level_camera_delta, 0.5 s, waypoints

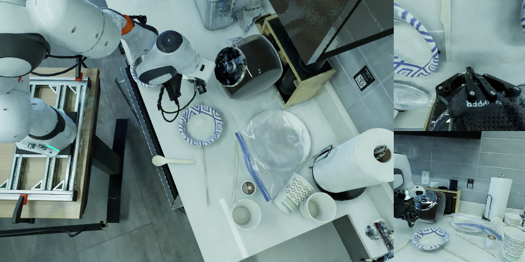R 18 1044 508, 27 96 9, -33 0 95, 7. Camera 1071, 0 95 30, 100 0 0

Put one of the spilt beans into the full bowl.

R365448539493500522493
